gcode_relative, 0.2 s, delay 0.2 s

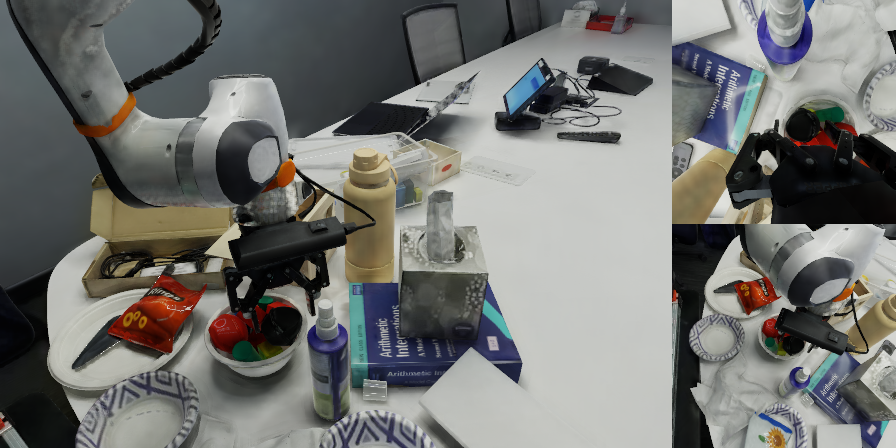R 399 39 82, -7 -14 -99, -86 50 -1, 80. Camera 69 -349 558, 65 55 -53, 63 -78 -4

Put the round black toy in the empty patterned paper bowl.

G91 G1 X0.0 Y0.0 Z0.0 A0.0 B0.0 C0.0 S80.3
